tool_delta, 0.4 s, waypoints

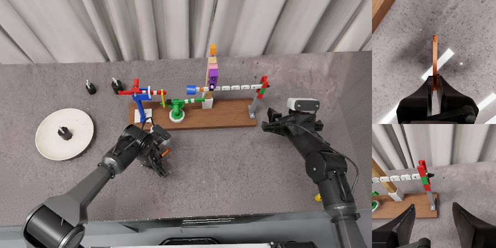R 265 644 364, -13 49 86, 99 12 8, 56. L -110 813 270, 5 100 7, 70 2 -72, 5. Camera 852, 0 89 45, 100 0 0

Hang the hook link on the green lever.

R500500500500500500501 L501500493500502500495
